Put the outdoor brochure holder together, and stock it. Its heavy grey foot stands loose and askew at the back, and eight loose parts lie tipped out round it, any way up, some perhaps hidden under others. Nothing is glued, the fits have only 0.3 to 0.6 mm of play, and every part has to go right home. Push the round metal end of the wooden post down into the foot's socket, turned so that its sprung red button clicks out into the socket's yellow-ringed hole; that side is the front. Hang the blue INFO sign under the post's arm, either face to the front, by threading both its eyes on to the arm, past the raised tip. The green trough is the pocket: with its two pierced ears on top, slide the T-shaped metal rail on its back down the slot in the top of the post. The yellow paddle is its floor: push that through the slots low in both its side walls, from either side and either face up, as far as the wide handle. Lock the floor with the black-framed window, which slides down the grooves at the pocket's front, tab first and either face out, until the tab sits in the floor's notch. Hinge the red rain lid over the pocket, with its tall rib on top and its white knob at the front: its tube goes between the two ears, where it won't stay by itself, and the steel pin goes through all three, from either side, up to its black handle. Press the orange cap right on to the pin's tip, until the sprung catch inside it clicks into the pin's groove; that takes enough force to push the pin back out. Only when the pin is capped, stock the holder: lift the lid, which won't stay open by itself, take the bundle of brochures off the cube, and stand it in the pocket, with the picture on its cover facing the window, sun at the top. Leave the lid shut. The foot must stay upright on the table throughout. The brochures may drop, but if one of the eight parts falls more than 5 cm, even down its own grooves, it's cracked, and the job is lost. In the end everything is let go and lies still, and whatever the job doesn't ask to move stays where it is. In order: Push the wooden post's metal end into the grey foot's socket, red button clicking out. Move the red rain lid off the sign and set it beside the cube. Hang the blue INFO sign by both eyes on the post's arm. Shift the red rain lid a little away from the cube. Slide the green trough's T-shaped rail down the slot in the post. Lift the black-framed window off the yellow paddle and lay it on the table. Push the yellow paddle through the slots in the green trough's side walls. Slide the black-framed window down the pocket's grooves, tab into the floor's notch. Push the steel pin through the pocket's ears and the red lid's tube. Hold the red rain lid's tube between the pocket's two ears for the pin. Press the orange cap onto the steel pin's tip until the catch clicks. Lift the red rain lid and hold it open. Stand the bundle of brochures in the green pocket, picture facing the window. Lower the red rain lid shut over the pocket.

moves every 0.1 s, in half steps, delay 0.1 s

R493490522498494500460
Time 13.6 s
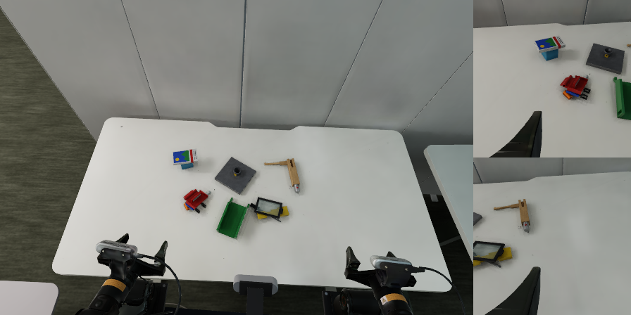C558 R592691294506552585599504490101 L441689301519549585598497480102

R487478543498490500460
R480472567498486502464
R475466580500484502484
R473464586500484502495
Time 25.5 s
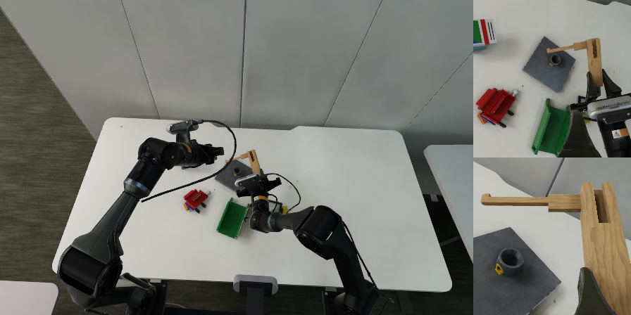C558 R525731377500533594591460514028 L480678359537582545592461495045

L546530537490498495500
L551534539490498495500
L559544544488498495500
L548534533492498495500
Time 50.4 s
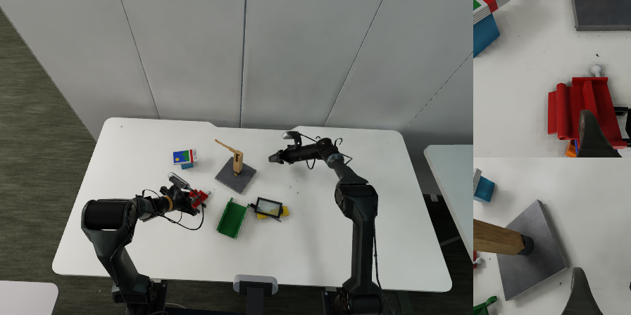C558 R542744400429567521568559544039 L460745357546574550579492439029

hold
L515520517
L530540534502500498500
L528538534
L526532534
L526530534
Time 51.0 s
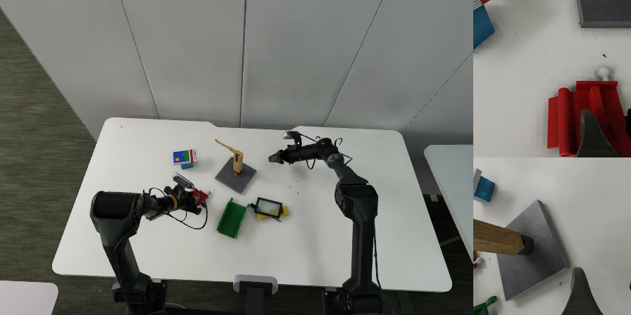C558 R542744400429567521568559544039 L463751360545574549580491441029

L528528532
L526524528
L517512519
L513504513
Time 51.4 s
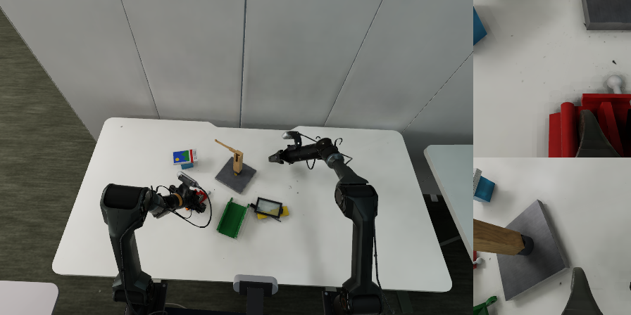C558 R542744400429567521568559544039 L466756363545574550580491441029

L511500509
L509498509
L508498507504502498471
L508498507504502498471
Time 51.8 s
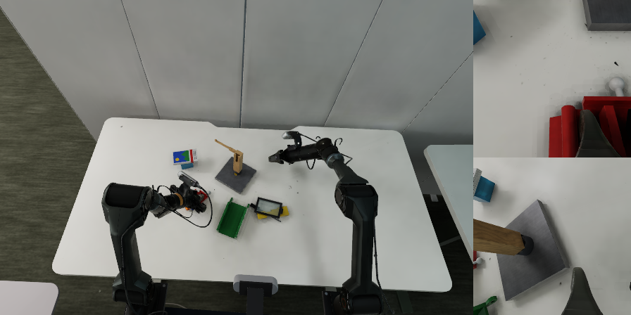C558 R542744400429567521568559544039 L466756364545574550580491441021

L506498506502502498486
L504498504500502498494
L502498502500502498494
L502500500500502498494
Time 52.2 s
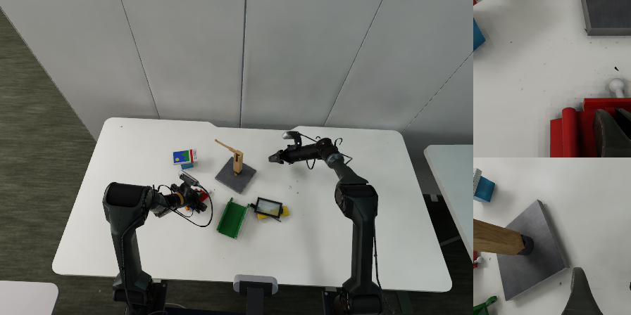C558 R542744400429567521568559544039 L467756365546573550580491440007

L500468498
L498436498
L498444500
L496468498
